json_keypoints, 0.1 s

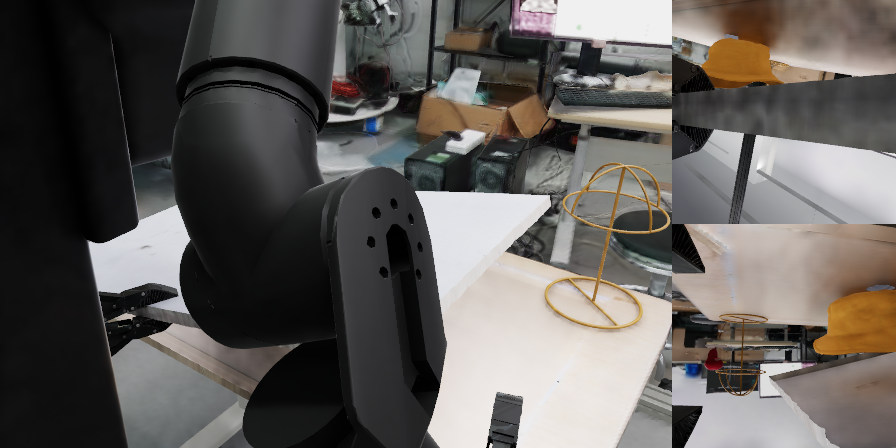R 125 -390 93, 95 29 -8, 7 2 100, 108. L 75 89 86, 85 -52 12, 0 23 97, 19. Camera -393 -552 589, 72 54 -45, 60 -80 0
{"right": {"points": [10.7, -425.0, 101.7, 120.6, -391.6, 28.9, 129.9, -389.1, 156.5]}, "left": {"points": [-26.7, 150.7, 71.9, 75.0, 93.1, 105.5, 74.9, 84.1, 67.4]}}

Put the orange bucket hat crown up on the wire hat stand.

{"right": {"points": [5.3, -383.1, 101.9, 114.3, -349.1, 28.0, 125.7, -349.2, 155.5]}, "left": {"points": [-34.9, 165.6, 99.0, 65.1, 105.2, 128.3, 64.9, 99.1, 109.3]}}
